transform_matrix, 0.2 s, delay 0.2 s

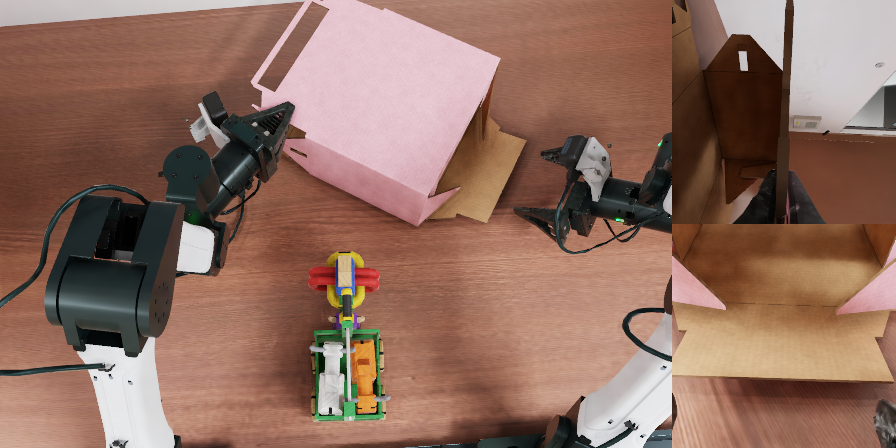R 376 -282 59, 47 75 -47, 85 -53 -1, 96. L 482 73 128, 75 -66 -2, 2 -1 100, 2. Camera 38 20 909, 33 -1 -94, -7 -100 -1
right matrix: 0.256 0.846 0.468 0.376 0.390 -0.534 0.750 -0.282 0.884 -0.009 -0.467 0.059; gripper: 0.096
left matrix: 0.664 0.024 0.748 0.482 0.748 -0.010 -0.664 0.073 -0.008 1.000 -0.024 0.128; gripper: 0.002

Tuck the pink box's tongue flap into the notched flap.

right matrix: 0.275 0.844 0.461 0.376 0.374 -0.536 0.757 -0.273 0.886 -0.036 -0.463 0.025; gripper: 0.097
left matrix: 0.670 0.031 0.741 0.480 0.742 -0.010 -0.670 0.069 -0.013 0.999 -0.029 0.128; gripper: 0.000
